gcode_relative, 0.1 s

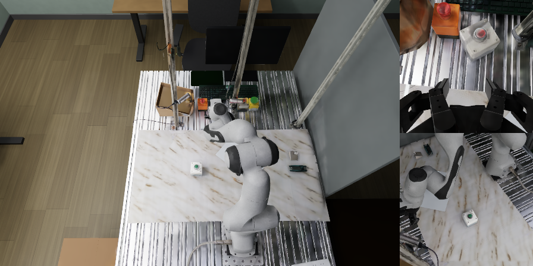R 657 143 152, 39 4 -92, 9 -100 -1, 55. Camera -189 232 1575, 46 0 -89, 0 -100 0

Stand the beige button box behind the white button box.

G91 G1 X13.2 Y-4.0 Z-0.3 A-0.2 B-0.3 C-0.8 S54.7
